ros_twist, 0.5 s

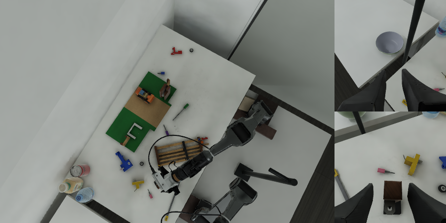R 250 260 118, 32 63 -71, 89 -45 0, 46. L 124 450 259, 51 57 -64, 74 -67 -1, 21. Camera 291 131 1440, 8 -14 -99, -86 -50 0

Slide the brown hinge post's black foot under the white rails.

right_twist: {linear: {x: -0.001, y: 0.002, z: -0.004}, angular: {x: 0.00, y: 0.00, z: 0.00}}
right_gripper: {position: 0.041}
left_twist: {linear: {x: 0.000, y: 0.000, z: 0.000}, angular: {x: 0.00, y: 0.00, z: 0.00}}
left_gripper: {position: 0.022}
